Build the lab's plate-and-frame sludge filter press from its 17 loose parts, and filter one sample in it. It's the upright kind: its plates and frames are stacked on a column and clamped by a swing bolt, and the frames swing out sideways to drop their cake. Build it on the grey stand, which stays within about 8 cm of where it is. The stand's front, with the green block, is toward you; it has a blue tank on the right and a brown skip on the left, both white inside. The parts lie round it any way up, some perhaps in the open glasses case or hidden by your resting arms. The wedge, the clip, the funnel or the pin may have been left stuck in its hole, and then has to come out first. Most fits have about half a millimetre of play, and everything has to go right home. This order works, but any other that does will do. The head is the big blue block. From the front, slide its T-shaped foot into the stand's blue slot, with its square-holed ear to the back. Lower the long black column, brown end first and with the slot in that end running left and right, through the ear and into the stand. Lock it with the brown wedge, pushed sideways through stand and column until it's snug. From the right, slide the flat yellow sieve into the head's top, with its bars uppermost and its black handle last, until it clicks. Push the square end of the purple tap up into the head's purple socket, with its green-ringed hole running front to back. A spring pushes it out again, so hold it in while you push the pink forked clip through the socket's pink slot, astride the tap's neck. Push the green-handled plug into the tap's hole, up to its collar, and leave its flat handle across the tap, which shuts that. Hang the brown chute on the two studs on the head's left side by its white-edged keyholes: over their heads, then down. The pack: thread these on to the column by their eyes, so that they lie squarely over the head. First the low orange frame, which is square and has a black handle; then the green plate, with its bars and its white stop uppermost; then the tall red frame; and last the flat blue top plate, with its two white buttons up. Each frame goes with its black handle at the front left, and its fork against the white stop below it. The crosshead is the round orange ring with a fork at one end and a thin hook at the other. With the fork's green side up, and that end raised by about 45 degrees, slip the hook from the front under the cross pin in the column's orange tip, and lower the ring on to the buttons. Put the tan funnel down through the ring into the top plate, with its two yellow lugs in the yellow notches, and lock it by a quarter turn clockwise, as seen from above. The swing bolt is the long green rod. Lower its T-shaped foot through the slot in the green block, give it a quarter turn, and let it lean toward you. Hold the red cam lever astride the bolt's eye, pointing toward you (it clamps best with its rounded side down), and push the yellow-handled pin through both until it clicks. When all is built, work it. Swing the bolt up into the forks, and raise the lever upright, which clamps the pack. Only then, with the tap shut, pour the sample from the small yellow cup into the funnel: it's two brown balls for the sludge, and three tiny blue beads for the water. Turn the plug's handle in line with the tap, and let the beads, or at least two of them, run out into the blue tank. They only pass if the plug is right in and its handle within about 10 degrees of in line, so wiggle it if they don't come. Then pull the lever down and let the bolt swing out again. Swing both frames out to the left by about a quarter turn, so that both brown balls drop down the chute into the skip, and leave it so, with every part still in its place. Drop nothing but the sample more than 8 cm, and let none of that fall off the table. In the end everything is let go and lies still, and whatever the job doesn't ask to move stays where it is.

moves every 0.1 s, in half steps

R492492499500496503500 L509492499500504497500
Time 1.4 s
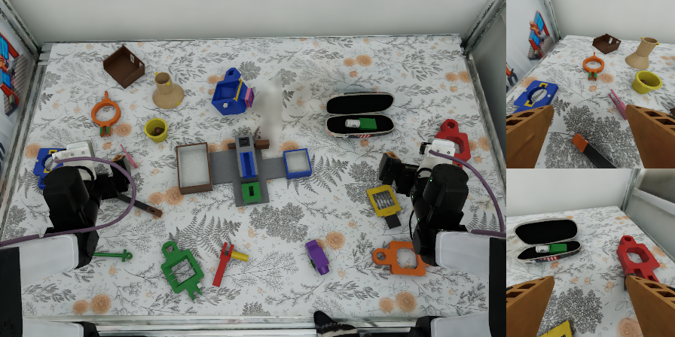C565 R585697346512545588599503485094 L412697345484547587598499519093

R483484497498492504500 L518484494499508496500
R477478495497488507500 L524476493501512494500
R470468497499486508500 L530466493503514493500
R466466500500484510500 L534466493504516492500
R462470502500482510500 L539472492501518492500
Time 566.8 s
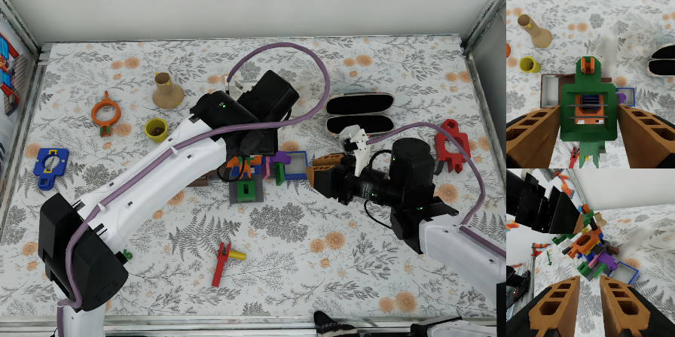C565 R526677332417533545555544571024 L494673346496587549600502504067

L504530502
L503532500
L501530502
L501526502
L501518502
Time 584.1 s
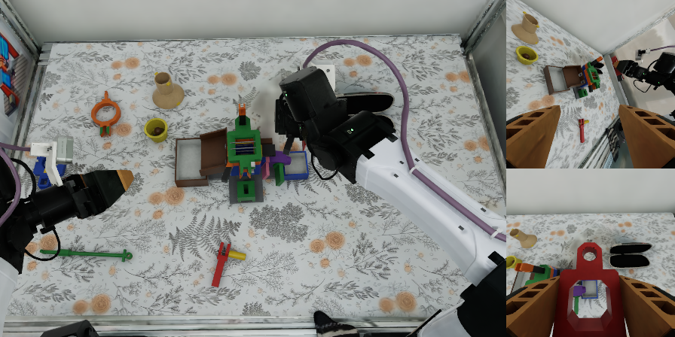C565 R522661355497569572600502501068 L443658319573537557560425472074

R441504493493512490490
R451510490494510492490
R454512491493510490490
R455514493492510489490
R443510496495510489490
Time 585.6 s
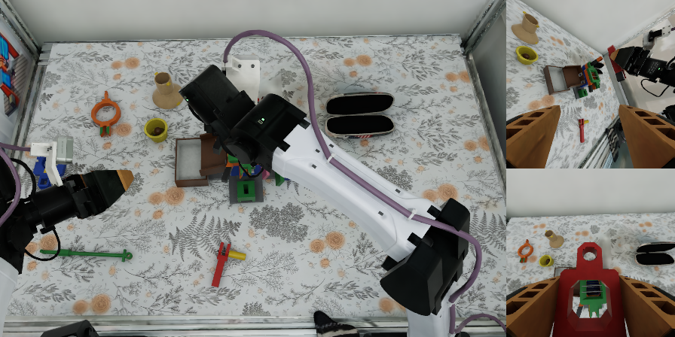C565 R493655352496570571600504501068 L443658319573537557560425472074

R507542500497508485490
R506548501497508485490
R506550501497506485490
R507548503495506486490
R510546503496506488490
R510546503496506488490
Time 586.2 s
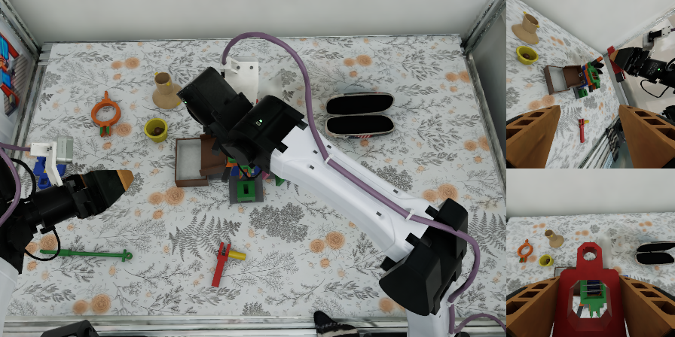C565 R492655351497570571600503501068 L443658319573537557560425472074

R510546503498506487490
R508542504498506487490
R503536505497506490490
R502526503500504493490
R501512502
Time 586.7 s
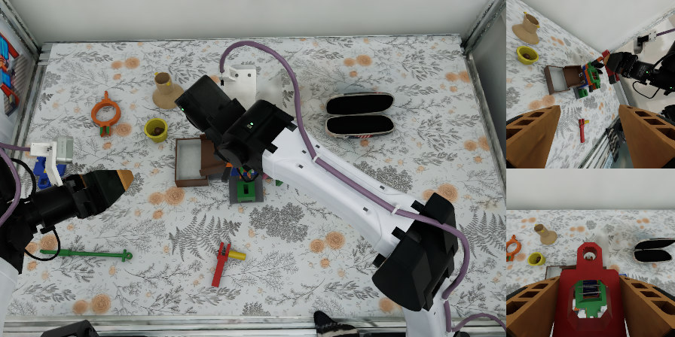C565 R493661352502571570600498499068 L443658319573537557560425472074

hold
R500490500
R498492501
R498492501
R498492501
R498492501
R498492501
R500494500
R500494500
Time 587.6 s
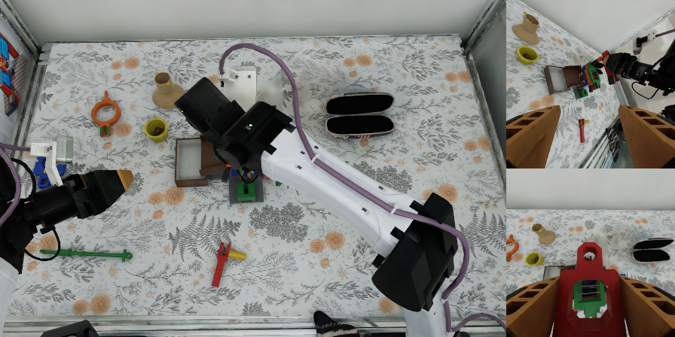C565 R493662352503571570600497498068 L443658319573537557560425472074

R500494500
R500494500
R500494500
R499496498
hold
R497498500500500503490
R496500498
R496500498
R494502499499500506490
R494502499
R494502499
R496502498
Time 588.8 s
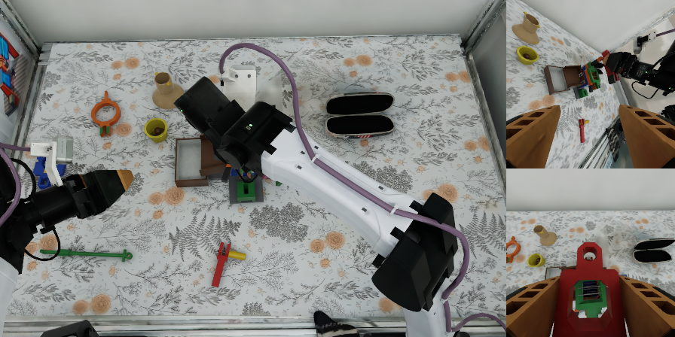C565 R493661352503570571600498498068 L443658319573537557560425472074

R498504497
R498504497
R498504497
R499504496
R499502496
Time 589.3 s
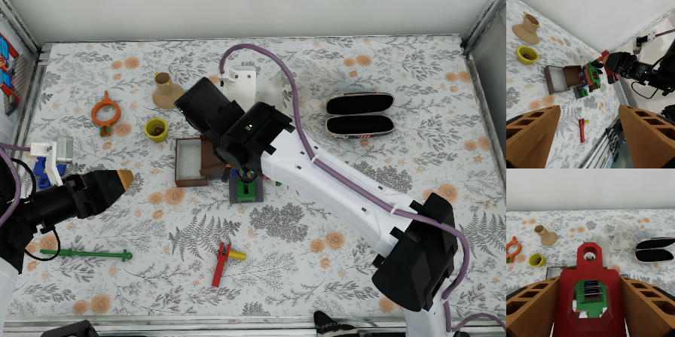C565 R493662352502571571600499498068 L443658319573537557560425472074

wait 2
R502496499
R502496499
R502496499
hold
R503498500
R504500499
hold
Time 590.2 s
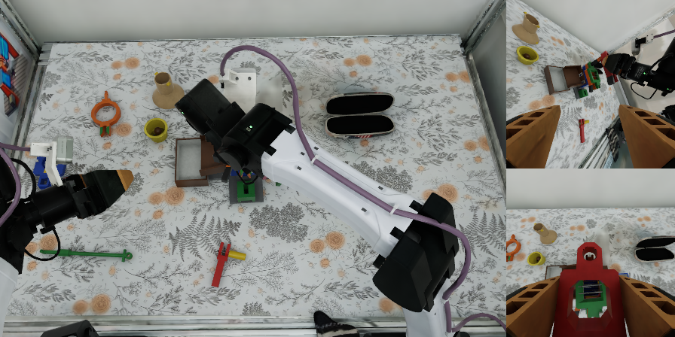C565 R493663351502571570600499498068 L443658319573537557560425472074

hold
R500496503
R500498503
hold
hold
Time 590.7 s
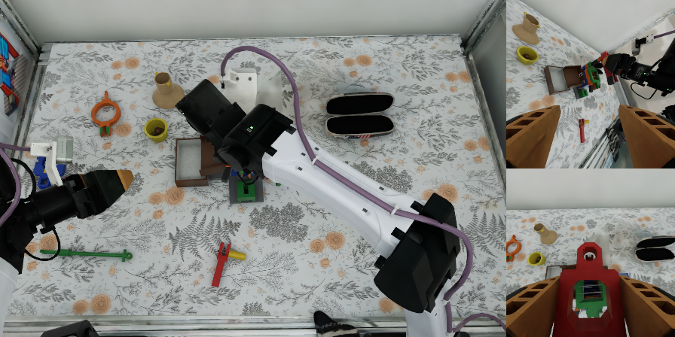C565 R493663351502571570600499498068 L443658319573537557560425472074

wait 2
R501500502
R500500503
R500502503
R500504503
R500508503
R500512503
R501514502
R501514502
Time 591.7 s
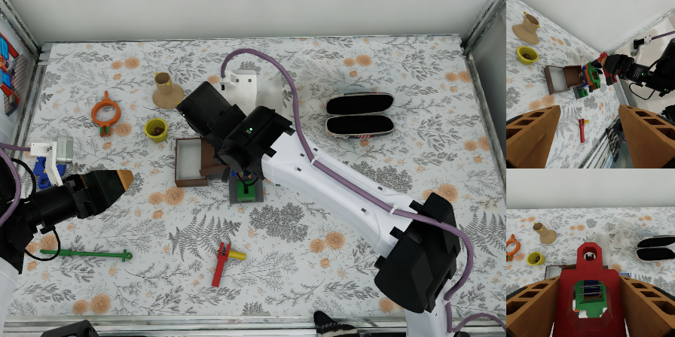C565 R493664352502571570600499498068 L443658319573537557560425472074

R500512503
R500510503
R500508503
R500506503
hold
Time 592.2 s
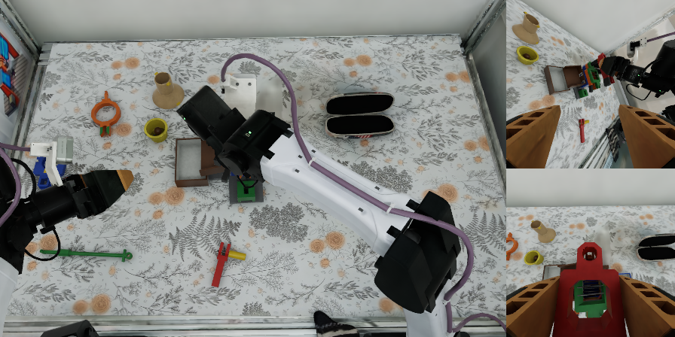C565 R493666352502571570600499498068 L443658319573537557560425472074

hold
hold
R501504502
R500510500
R500516500
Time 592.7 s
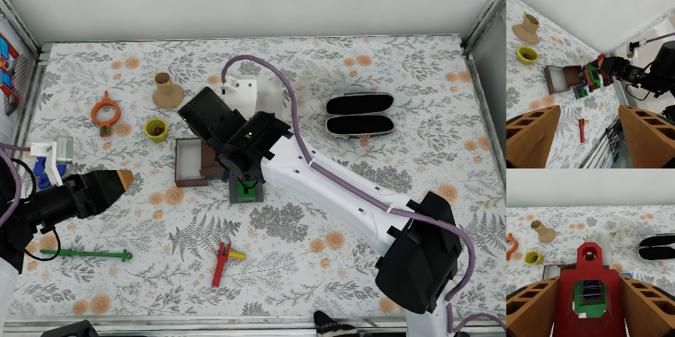C565 R493667352502571570600499498068 L443658319573537557560425472074

R498518501
R500522503
R498524501
R498526501
R498526501
